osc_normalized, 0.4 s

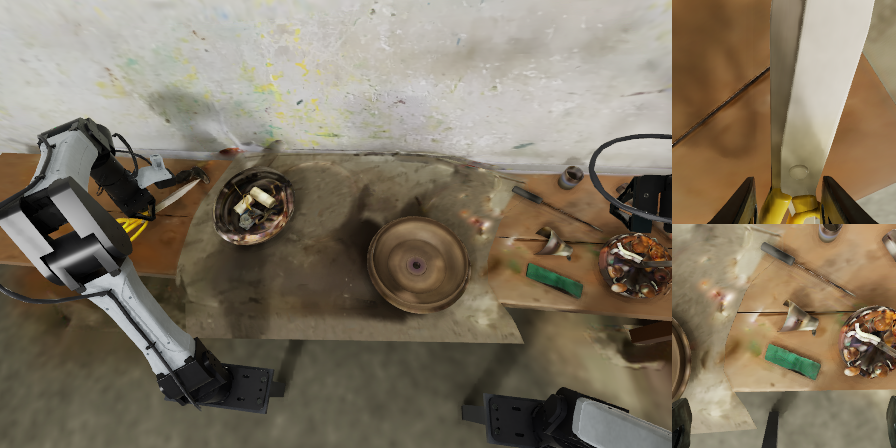R 275 -359 317, 47 -1 -88, 0 -100 1, 98. L 348 565 79, -5 5 -100, -62 -78 -1, 33. Camera 8 16 732, 46 12 -88, 11 -99 -8

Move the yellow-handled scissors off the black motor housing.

[0.000, 0.000, 0.000, 0.000, 0.000, 0.000, -1.00, -0.005, 0.050, -0.134, -0.001, 0.004, -0.032, 1.00]
